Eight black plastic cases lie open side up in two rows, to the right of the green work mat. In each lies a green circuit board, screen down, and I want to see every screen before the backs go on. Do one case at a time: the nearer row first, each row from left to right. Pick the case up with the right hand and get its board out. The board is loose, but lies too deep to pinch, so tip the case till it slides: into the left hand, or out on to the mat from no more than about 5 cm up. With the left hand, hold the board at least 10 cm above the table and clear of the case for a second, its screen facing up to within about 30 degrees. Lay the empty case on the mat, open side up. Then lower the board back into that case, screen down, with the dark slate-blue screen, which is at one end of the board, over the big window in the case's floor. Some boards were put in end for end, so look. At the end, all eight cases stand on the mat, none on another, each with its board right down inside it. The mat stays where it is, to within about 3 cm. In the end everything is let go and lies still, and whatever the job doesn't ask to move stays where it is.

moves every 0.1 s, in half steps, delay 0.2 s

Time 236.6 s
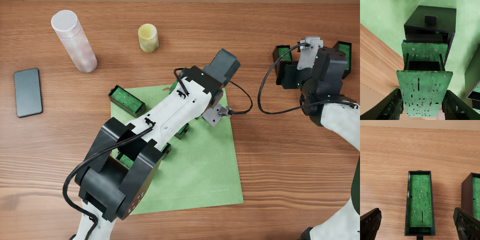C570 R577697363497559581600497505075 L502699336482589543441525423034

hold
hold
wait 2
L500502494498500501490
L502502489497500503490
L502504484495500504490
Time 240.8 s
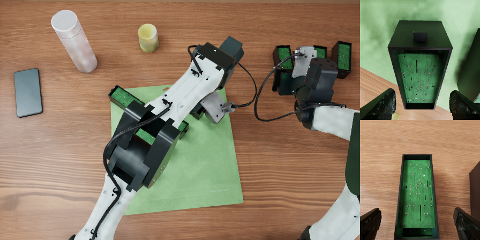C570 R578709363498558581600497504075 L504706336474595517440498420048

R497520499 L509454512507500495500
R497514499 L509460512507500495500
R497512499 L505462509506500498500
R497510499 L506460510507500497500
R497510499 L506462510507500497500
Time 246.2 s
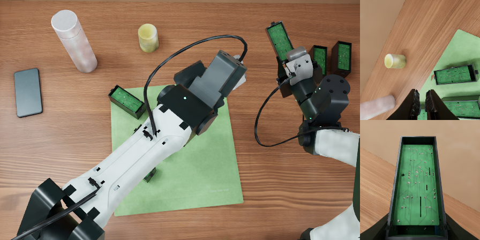C570 R566679359476515596587458528040 L509665332503571571555558440004

R445408481540474480490 L512492482511470457500
R444408479540474480490 L515494483510472455500
R446408478540474480490 L515492483509472456500
R446408476540474480490 L513494484509472456500
R444408477542474481490 L514492486508474454500
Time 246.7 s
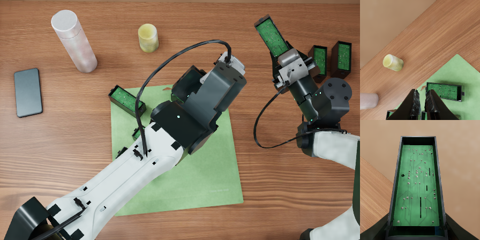C570 R558668356463499593576443530040 L511659330509561579579544458004

R444406477542474481490 L513494484508474454500
R444406477542474481490 L513494484507476452500
R447404480542474481490 L515494483507478452500
R447396480546474480490 L513496484505478453500
R448392482548476481490 L514496486505478453500
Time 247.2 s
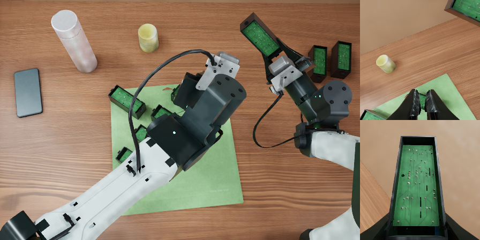C570 R549660353449488585565429529040 L513653328513550585594520474004

R445390481548476481490 L514496486505480451500
R447392480547476482490 L514496486505480451500
R449396479547476482490 L514496486505482451500
R450394477547476482490 L514496486505484451500
R450394477547476482490 L512498487502484450500
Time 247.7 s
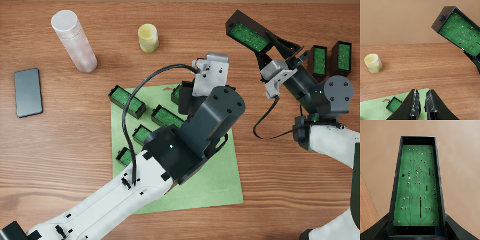C570 R541650350435479573552417522040 L514647326517539591598490486004

R450396477547476484490 L513500489502486450500
R449390475545476484490 L515498488502488450500
R447388475545476483490 L515500488500488451500
R453392478534484489490 L516498487500490451500
R460392479526490494490 L515498490502490450500
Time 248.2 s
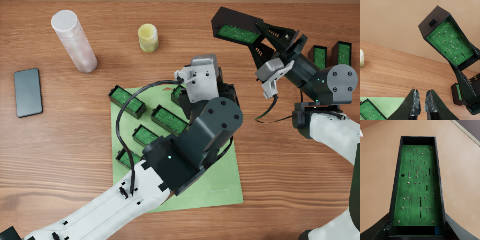C570 R533638347421472555539408510040 L516642324520527594590458493004

R474406478521496498490 L515498490500492451500
R486412480522498500490 L516500492498492451500
R493426483518500502490 L516498492499494449500
R493436488514500503490 L517498493499494449500
R493436488514502503490 L516504496498496449500
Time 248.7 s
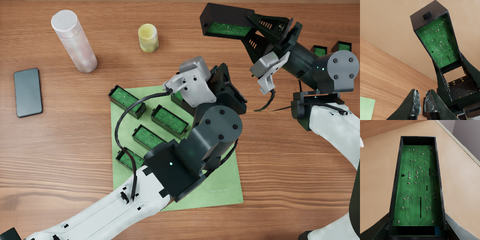C570 R527632345417473548534406506040 L517636323521515596571430495004

R495436487515502505490 L516502498499498449500
R496442489514502503490 L519502505498498451500
R500464496508502503490 L521504511497500454500
R503484501 L524514512494500468500
R502500506 L522520519493502483500
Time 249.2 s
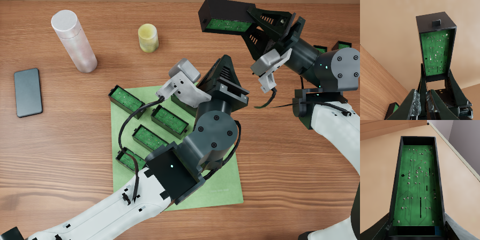C570 R526626344416471546534406502040 L518629323521504598545411493004

R501502504 L523516525495502491500
L523508525
L520508529
L520512529
L522516528496504501500
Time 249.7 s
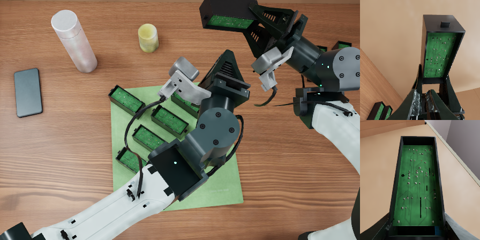C570 R527623344417469546535406499040 L518627325521501598531405494004

L522516528496504501500
L521516526494504502500
L521518520494504502500
L523520515496506501500
L522522513497506503500
